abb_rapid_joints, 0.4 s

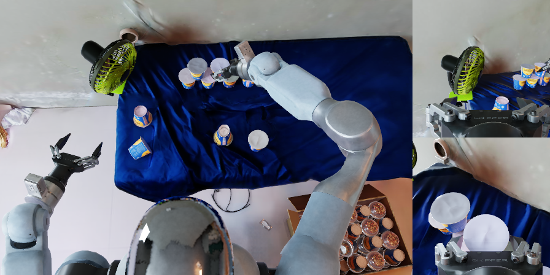R joints 38 63 -93 63 101 -22 -9, 746 -78 94, 51 43 -74, 64 -77 0, 81. L joints 96 -62 -71 -134 -40 34 23, 415 328 209, 91 -26 -31, -27 -96 2, 104. Camera -3 -31 1159, 41 0 -91, 1 -100 0
T_ROB_R: MoveAbsJ [37.8,63.1,-93.2,62.7,101.3,-22.4,-9.1], vmax, fine, tool0;
T_ROB_R: g_MoveTo 81.2;
T_ROB_L: MoveAbsJ [95.9,-62.0,-70.6,-133.7,-40.4,34.3,23.1], vmax, fine, tool0;
T_ROB_L: g_MoveTo 103.5;

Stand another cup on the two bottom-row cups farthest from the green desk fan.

T_ROB_R: MoveAbsJ [40.5,59.8,-93.3,67.3,101.3,-23.5,-8.1], vmax, fine, tool0;
T_ROB_R: g_MoveTo 82.0;
T_ROB_L: g_MoveTo 103.6;
